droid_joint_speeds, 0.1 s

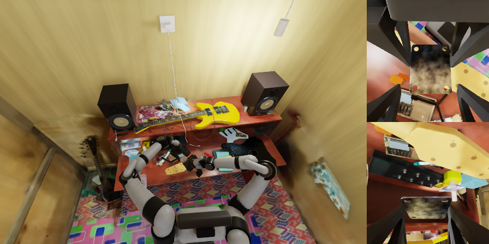R joints 44 152 78 -140 -41 -10 -25, 400 27 227, 50 45 -74, -67 74 0, 50. L joints -65 39 -62 -88 7 -12 -84, 431 54 243, -30 -30 -90, -69 73 -1, 65. Camera -57 76 1228, 64 -4 -77, -6 -100 0

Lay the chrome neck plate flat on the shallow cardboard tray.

[0.00, 0.00, 0.00, 0.00, 0.00, 0.00, 0.00, 0.92, -0.01, -0.02, 0.02, 0.02, 0.01, -0.01, -0.01, 0.26]
